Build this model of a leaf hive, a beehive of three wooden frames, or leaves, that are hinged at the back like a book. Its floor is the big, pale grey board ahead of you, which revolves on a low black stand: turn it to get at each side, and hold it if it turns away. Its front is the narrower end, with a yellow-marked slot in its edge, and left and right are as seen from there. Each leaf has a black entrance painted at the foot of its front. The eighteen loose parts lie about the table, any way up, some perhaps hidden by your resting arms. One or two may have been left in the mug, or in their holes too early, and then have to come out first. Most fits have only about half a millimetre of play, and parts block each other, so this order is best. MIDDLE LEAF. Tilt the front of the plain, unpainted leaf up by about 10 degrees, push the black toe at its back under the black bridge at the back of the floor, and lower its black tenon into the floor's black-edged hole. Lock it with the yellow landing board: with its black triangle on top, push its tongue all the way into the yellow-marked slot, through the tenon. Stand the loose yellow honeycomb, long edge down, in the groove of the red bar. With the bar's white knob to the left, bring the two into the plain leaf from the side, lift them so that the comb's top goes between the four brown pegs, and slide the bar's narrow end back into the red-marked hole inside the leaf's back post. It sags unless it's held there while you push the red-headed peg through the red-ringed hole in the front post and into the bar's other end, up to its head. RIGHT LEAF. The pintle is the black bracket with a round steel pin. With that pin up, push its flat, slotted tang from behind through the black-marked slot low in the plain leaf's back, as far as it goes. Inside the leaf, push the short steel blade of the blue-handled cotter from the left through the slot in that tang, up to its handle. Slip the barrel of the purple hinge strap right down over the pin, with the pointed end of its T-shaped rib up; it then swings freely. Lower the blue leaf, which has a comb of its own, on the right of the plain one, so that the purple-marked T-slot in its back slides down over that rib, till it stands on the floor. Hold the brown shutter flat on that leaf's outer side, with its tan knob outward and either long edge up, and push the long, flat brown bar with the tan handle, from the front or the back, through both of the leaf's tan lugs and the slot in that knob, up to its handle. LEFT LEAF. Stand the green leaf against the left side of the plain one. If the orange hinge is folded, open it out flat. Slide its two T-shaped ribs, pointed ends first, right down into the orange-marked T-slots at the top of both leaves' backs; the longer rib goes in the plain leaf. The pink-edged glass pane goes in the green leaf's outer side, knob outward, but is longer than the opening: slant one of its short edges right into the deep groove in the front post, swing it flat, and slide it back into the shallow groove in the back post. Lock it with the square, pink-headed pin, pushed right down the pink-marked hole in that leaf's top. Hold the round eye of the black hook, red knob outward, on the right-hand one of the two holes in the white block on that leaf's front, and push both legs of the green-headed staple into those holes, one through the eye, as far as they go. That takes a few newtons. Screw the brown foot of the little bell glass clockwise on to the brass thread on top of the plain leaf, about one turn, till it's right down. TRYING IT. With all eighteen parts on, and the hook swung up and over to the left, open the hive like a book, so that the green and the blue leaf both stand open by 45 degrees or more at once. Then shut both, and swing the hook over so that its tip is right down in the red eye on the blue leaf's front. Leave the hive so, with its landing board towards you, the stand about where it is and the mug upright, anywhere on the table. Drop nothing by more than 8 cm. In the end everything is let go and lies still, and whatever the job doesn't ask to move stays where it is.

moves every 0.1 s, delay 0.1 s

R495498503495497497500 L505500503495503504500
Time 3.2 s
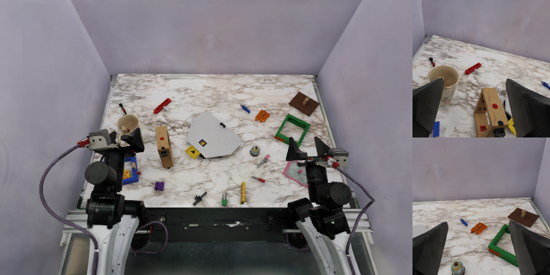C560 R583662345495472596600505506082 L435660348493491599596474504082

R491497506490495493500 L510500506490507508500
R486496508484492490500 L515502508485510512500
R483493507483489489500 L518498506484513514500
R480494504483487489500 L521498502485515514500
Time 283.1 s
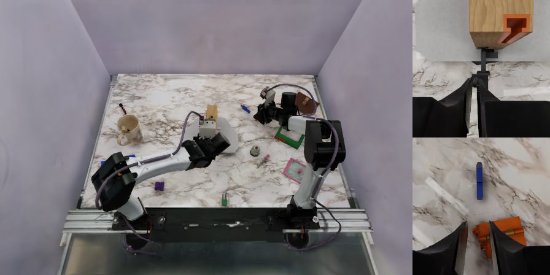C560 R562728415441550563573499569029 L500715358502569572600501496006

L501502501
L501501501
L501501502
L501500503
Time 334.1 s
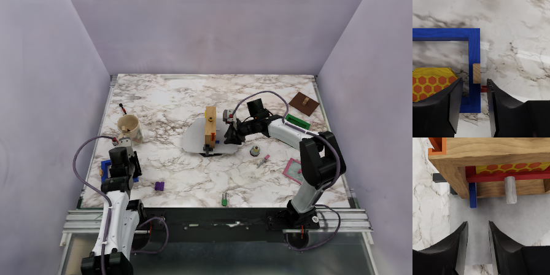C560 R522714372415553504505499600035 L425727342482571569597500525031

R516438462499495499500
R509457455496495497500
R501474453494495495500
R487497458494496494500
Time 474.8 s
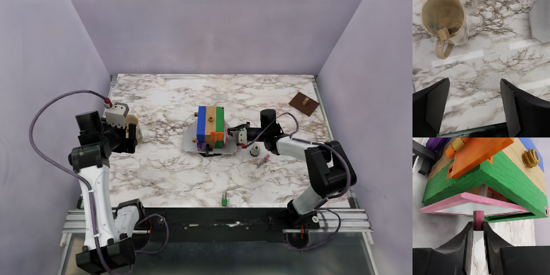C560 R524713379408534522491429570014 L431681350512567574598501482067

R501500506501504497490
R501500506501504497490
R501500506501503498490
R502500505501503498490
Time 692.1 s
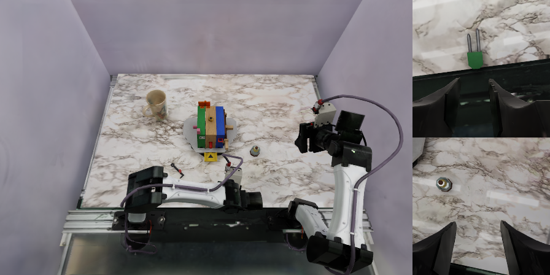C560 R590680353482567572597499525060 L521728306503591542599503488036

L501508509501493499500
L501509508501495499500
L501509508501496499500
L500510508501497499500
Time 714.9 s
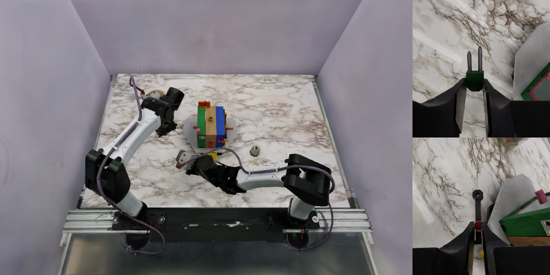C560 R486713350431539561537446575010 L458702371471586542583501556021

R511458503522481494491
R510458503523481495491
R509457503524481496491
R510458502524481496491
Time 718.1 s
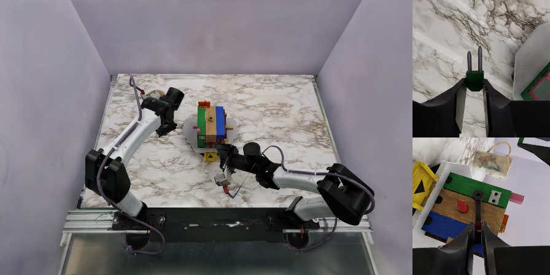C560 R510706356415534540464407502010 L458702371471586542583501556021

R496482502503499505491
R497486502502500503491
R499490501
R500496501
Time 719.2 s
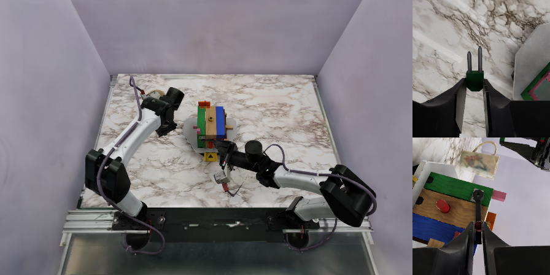C560 R508701357413528540469405498010 L458702371471586542583501556021

R501504501
R501503500
R501502500
hold
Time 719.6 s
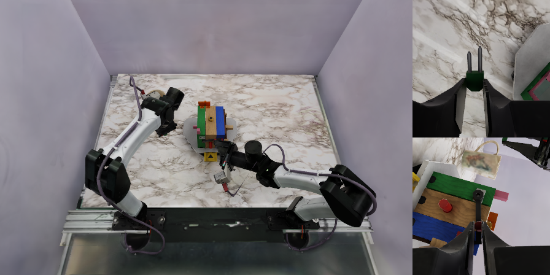C560 R509702357413529540468405499010 L458702371471586542583501556021

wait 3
R499500502499499500491
R499500505499498499491
R499500507498498499491
R498499508498497499491
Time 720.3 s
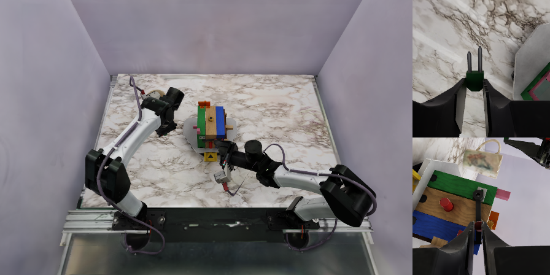C560 R509701359414530541467405500010 L458702371471586542583501556021

R496501504499496498491
R496503500499496498491
R497503500500497498491
R498503499
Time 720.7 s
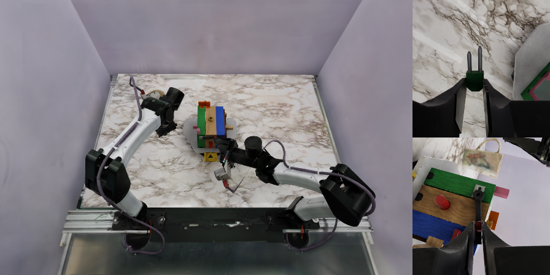C560 R509701360413531539467406501010 L458702371471586542583501556021

R498502499
R498501499
R498501499
R498501499
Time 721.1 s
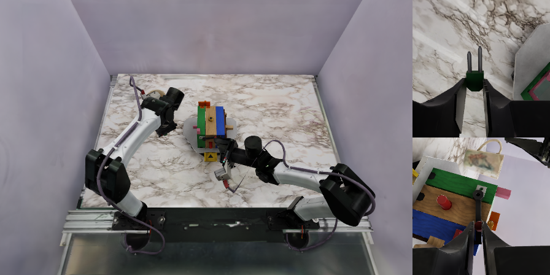C560 R509701360413532538466406501010 L458702371471586542583501556021

hold
hold
hold
hold
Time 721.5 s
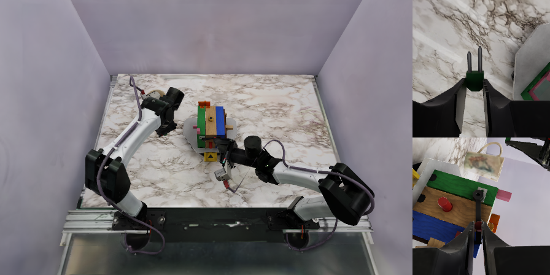C560 R508702359413532537466406500010 L458702371471586542583501556021

hold
R500498501
R500498501
R500498501
R500499501500501501491
hold
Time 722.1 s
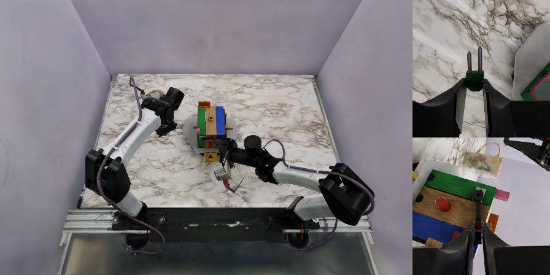C560 R508701360413532537466406500010 L458702371471586542583501556021

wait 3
L508499487500504500490
L516499475500507500490
L523499462500511500490
L525500456500513500490
L523500456500514500490
L521502460500513500490
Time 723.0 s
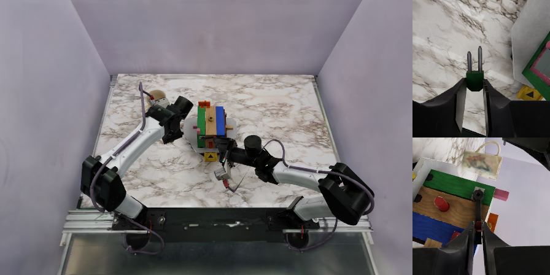C560 R508701360413531538467406500010 L468701360479586546590499543021

R502501500 L526506467500514501490
L531507473500515501490
L529507481500514501490
L532508487500514501490
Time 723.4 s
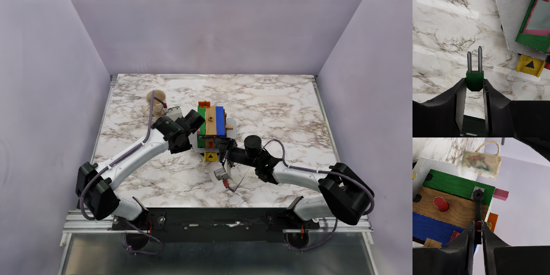C560 R508701360413531538467406500010 L478701351488586549597499526021

L535510491500514501490
L534510495500512501490
L535509497501512501490
L533503500502511499490
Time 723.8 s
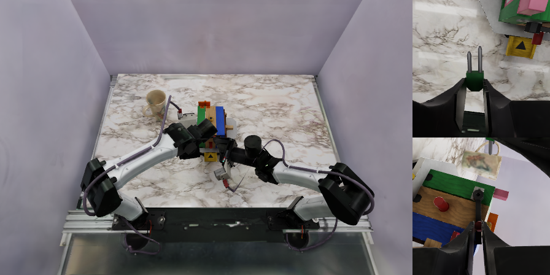C560 R508701360413531538467406500010 L487704347492587549599502514021

L529500501502510498490
L526499501502509498490
L523500501502508498490
L518500501501506498490
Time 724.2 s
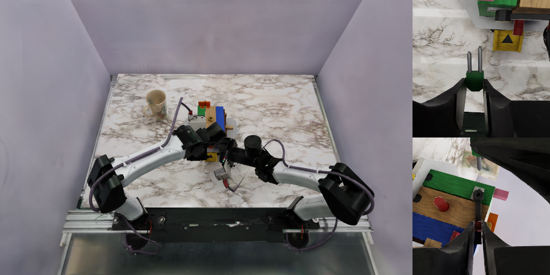C560 R508701360413531538467406500010 L494705346496586550600501506021

L514500505501505499490
L510499509501503499490
L509499511501503498490
L507499512
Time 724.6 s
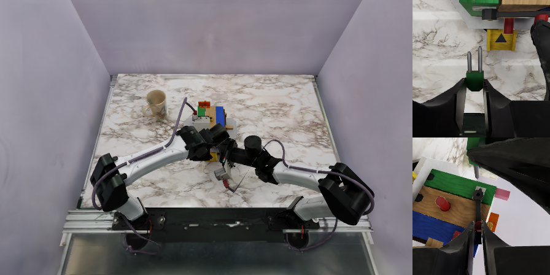C560 R508701360413531538467406500010 L496705347498586551600501503021

L506499513
L505499514
L505499512
L505499509
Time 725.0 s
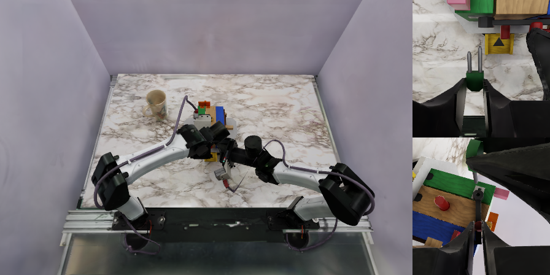C560 R508701360413531538467406500010 L496705349498586551600501502021

L506499506
L506499505
L505500505
L504500505
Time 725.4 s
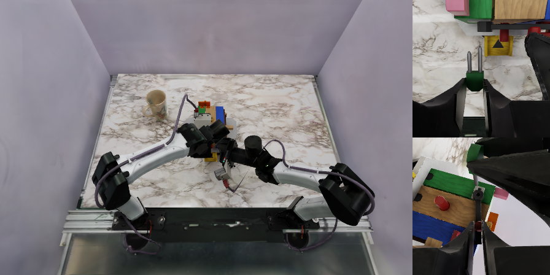C560 R508701360413531538467406500010 L497705350499586551600500501021

L503500503
L502500502
hold
hold
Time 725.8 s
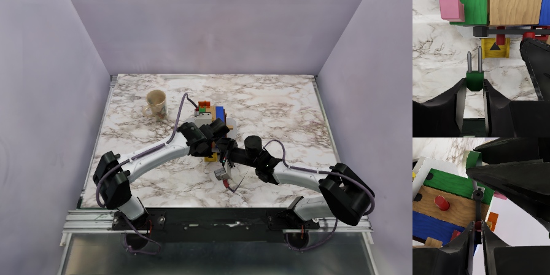C560 R508701360413531538467406500010 L498705351500586551600499501021

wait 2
L499500502
L499499503
L499499505
L499499506
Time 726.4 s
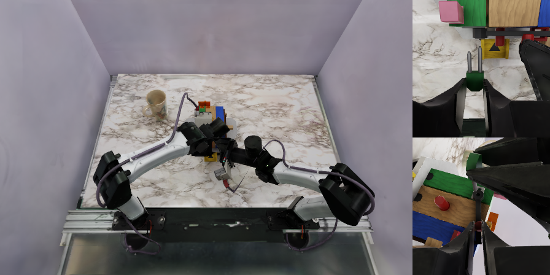C560 R508701360413531538467406500010 L498705352500586551600499501021

L499499504
L499500502
hold
hold
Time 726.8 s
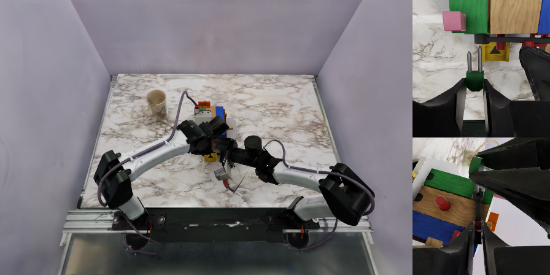C560 R508701360413531538467406500010 L497704353500586551600499501021

hold
L500500501
L500500503
L500500504
L501500505
L501500505
L501499505
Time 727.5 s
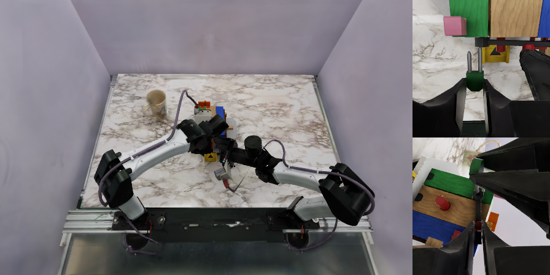C560 R508701360413531538467406500010 L498705353500586551600499500021

L501499507
L500498508
L500498509
L500499510
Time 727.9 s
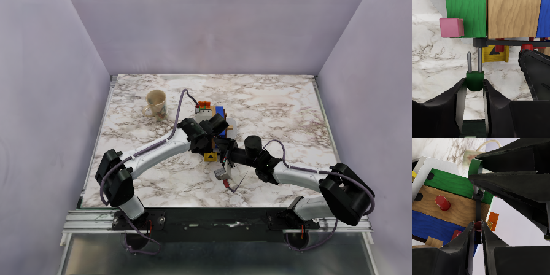C560 R509701360413531538467406500010 L498705354501587549600499499021

L500498512503498500490
L500498513503498500490
L500498513503498500490
L500500500500500500490
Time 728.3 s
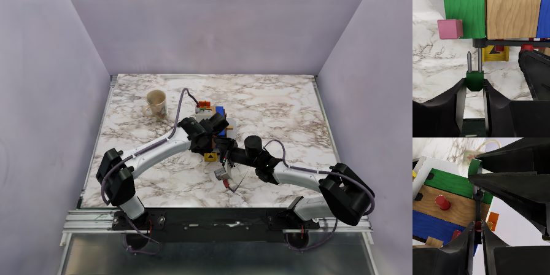C560 R509701360413531538467406500010 L498705354501588548600500498021

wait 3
L499500499500500500490
L498500498499500501490
L498499498
L498498498
L498498498
L498497498
L498497499
L498497498
L498498498
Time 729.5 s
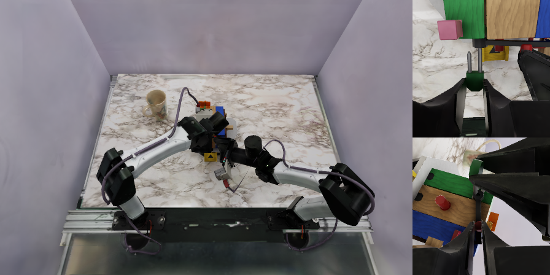C560 R509701360413531538467406500010 L498704354501588548600500498021

L498499498
L498499498
L498500498
L498501498
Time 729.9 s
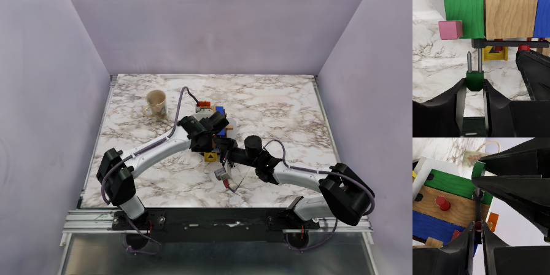C560 R508701360413531538467406500010 L498704354501588548600500498021

L498502499
hold
hold
hold
